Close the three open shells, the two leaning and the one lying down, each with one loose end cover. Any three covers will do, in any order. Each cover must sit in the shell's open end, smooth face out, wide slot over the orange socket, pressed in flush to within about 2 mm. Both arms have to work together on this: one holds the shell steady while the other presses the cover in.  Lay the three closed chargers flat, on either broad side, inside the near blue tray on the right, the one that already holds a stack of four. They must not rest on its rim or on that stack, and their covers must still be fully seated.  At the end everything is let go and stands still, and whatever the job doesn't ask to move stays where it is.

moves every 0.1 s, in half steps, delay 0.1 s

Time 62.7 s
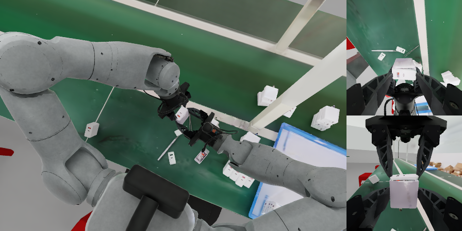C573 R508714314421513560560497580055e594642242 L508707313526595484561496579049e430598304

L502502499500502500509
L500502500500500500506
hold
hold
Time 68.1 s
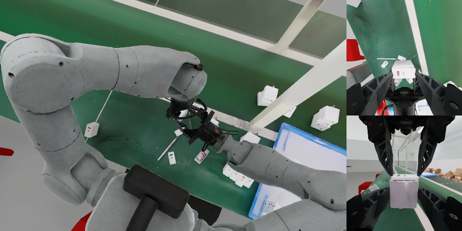C573 R507708314420500560560501580055e595646240 L508699314502600499562499579050e445590294

L501506497
L501504497
hold
hold
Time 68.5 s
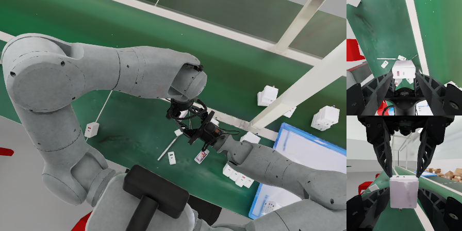C573 R507708314420500560560501580055e595646240 L508700313501600499562500579050e445590294

L500504500
L500506500
L500506500
L500506500
L500502500
R500496500 L500498500
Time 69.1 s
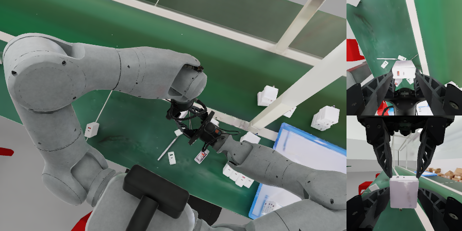C573 R507708314420500560560501580055e595646240 L508701313501600499562500579050e445590294

R500496500 L500498500500500500514
L500500500500500500507
hold
hold
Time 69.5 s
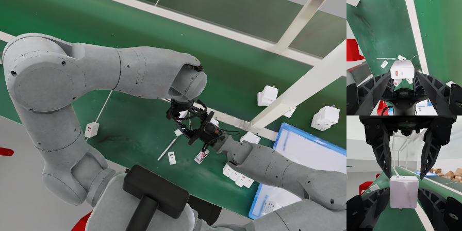C573 R506708314420500560560501580055e595646240 L508700313502600499562499579058e445590294

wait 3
L497496499
L497490499
L499488498
R500504500 L500488500
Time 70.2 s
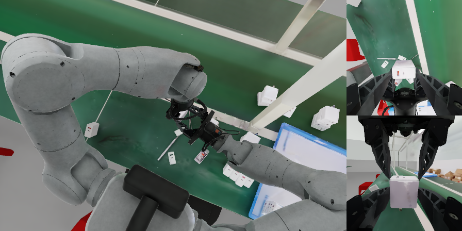C573 R507707314420499560560501580055e595646240 L508699313501600499562500579057e445590294

R499506498 L500492500
R499504498 L501496502
R499504498
hold
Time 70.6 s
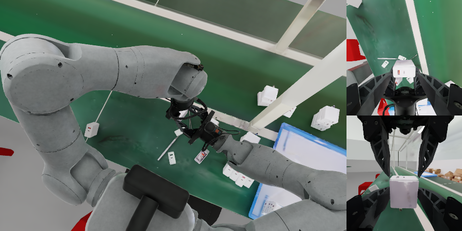C573 R507707314420499560560501580055e595646240 L508698313501600499562500579057e444589293

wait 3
L500496500
L498494501
L498494501500500500471
L500496500500500500471
L500500500500500500483
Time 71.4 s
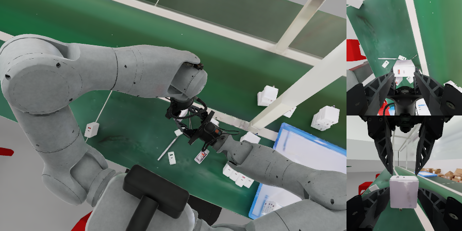C573 R507707314420499560560501580055e595646240 L508698313501600499562500579037e444589293

L500504500
L500510500
L500514500
R500492500504500503490 L499518498
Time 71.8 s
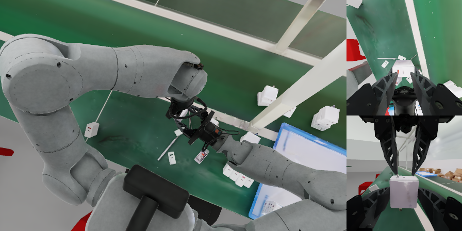C573 R507707314420499560560501580055e595646240 L508698313501600499562500579028e444589293

R500484500 L499518498
R501480502503500505490 L497516499
R501472502505500506490 L497514499
R498472501507500505490 L496512500
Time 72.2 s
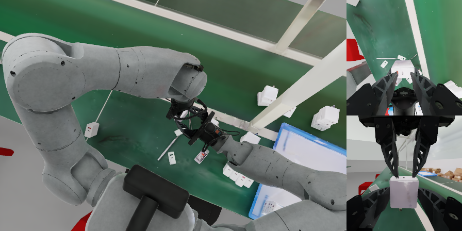C573 R507708314420499561561501580055e595646240 L509700313502600499562499579028e445590294

R496474502506500504490 L493512499
R496488502503498501490 L493502499
R496502502500498500490 L493492499
R496502502 L494482501
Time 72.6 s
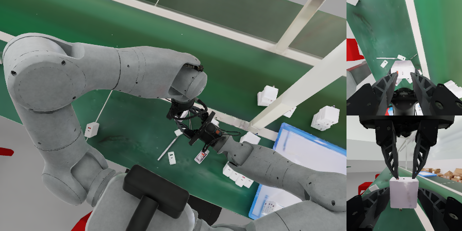C573 R507707314420499561561501580055e595646239 L509700313502600499562500579028e445590294

R500502504 L496476502
R502500504 L499484503
R502498504 L501494502
R502498504
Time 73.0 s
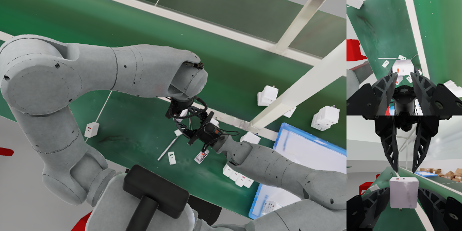C573 R506708314420499560560501580055e595646240 L508697313501600499562500579028e444589293

R502498504
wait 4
L500494500
L500490500
L501482502
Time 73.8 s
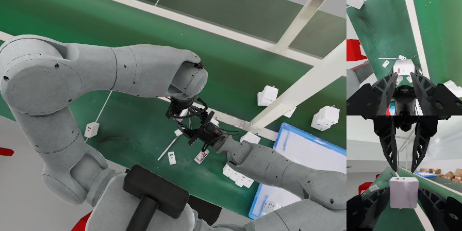C573 R506707314420499560560501580055e595646240 L508696313501600499562500579028e444589292

L499476503
R502488499 L500476504502496499500
R502476499 L500478504502492499500
R511466490497500495490 L502484504501484497500
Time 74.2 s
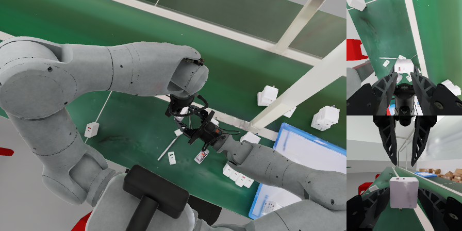C573 R507706314420499560560501580055e595645239 L508692313501600499560500580028e443588290

R522462482495500489490 L502488504503480496500
R546464467488500481490 L500500504503474496500
R564470458485500474490 L500510504503470496500
R587486446481500467490e514454356 L499526503503464496524
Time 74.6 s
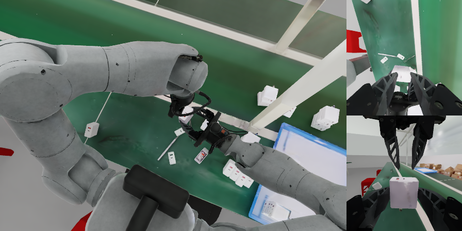C573 R513701309420512559560501580055e597636227 L509690314504600501546497589028e441587289

R602504436478500462490e504478341 L501538497503460496524
R615510434479502464490 L501546488503458496514
R613510435479502464490 L503548485503458496500e536494484
R615510434479502464490 L506550477501458497500e550488470
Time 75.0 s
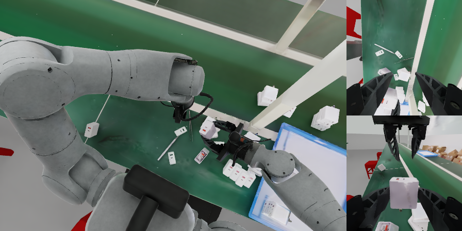C573 R533705295427543553559500581055e598630200 L510697313507600505518494598051e443587290

R613508435480500465490e470474423 L507550478503456496500
R619512434480500465490e465442457 L510550472504456495500
R625514436482500464490 L511548465504458495500
R624520430480500465490 L516548456502460495500
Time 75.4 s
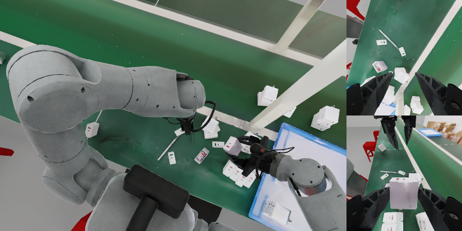C573 R556709281440567544558499581055e592624186 L513707307509599508484493599051e454586284

R620522427478500466490 L519546450502460495500
R620522427477500469490 L523546443502460495500
R620520427478500471490 L525546440501462493500e549516491
R620520427478500471490 L526544437501464493500e544520507
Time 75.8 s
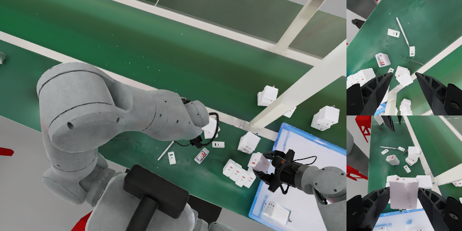C573 R580713266457585532557498582055e585612186 L519716297512599512454495589051e466587277

R619520425478500471490 L527546430499466494500
R619520425479500472490 L525544435499470494500
R616520425480500474490e503500505 L523542443500474496500e543534527
R616522425478500475490e507506505 L521536453500480496500e534538543
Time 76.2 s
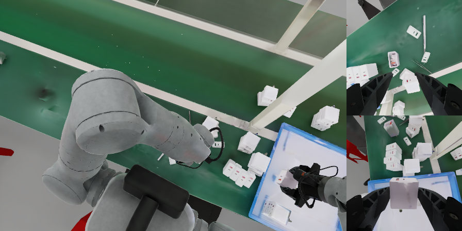C573 R604717252476595518555498583055e584608188 L524725285514598516433497575051e475591277

R615522427481500476490 L518532452495484496500
R601534435483500480490 L513526469497488499500
R589548441484500481490 L508520480500490500500e519530528
R562570455488500486490 L506514490e507526539
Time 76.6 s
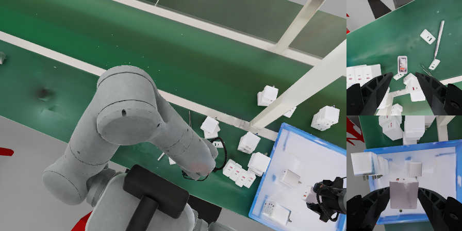C573 R626722238492600506554499584055e586611190 L528730278514597517425499567051e481597282

R544584468491502491490 L502512490
R519592481 L501506497
R506594490 Le496512527
R497576495 Le492516533
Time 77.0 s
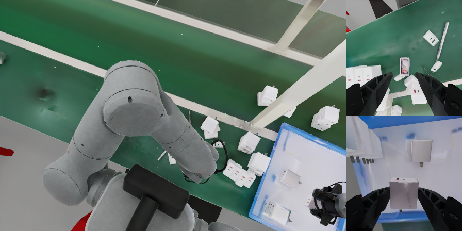C573 R635740233498600501554500584055e593621193 L529732277514597518425499566051e482601287

R497558495
R499534498
R498522496
R501510497 Le494512523
